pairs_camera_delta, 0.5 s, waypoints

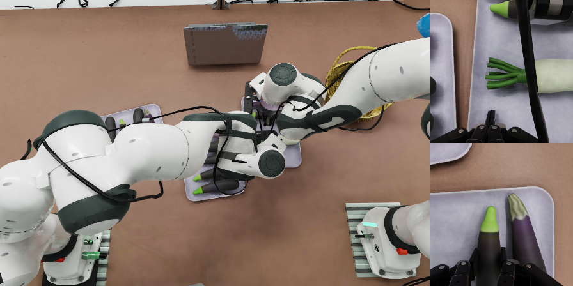R 193 -109 1092, 2 21 98, 6 -98 20, 31. L 138 52 1046, -1 -2 100, 100 -2 1, 0. Camera 1025, 0 -32 -95

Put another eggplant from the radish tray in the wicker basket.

R: position x=+21 y=-19 z=-64 rotation rx=-0.2 ry=-0.3 rz=+0.0 grip=-31 | L: position x=+1 y=+3 z=+6 rotation rx=-0.2 ry=-0.1 rz=+0.1 grip=+1
